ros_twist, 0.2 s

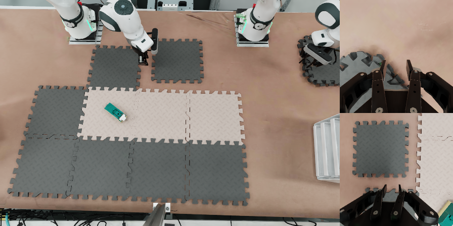R 262 -102 110, 0 12 -99, 100 -1 0, 42. L 259 743 95, 3 -4 -100, -69 -73 1, 42. Camera 872 45 1041, -32 -2 -95, -2 100 -1

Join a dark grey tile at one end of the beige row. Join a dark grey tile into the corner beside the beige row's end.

right_twist: {linear: {x: 0.000, y: -0.001, z: 0.004}, angular: {x: 0.00, y: 0.00, z: 0.00}}
right_gripper: {position: 0.042}
left_twist: {linear: {x: -0.094, y: 0.109, z: -0.004}, angular: {x: 0.01, y: -0.01, z: 0.58}}
left_gripper: {position: 0.042}
